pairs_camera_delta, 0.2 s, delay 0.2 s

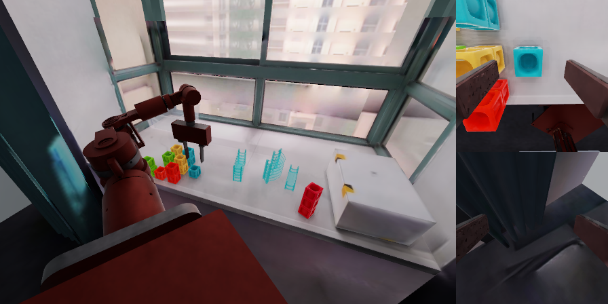R 688 637 289, 64 33 69, 52 47 -71, 94. L -153 26 847, 0 83 56, 93 20 -31, 69. Base. Head 58 33. Camera 589, 0 -84 -55

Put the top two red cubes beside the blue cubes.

R: position x=+0 y=+0 z=+0 | L: position x=+76 y=-18 z=+1 rotation rx=-0.1 ry=+3.9 rz=+1.7 grip=+1 | base forward=+0 left=+0 turn_left=+0.0 | head pan=-0.1 tilt=+0.0
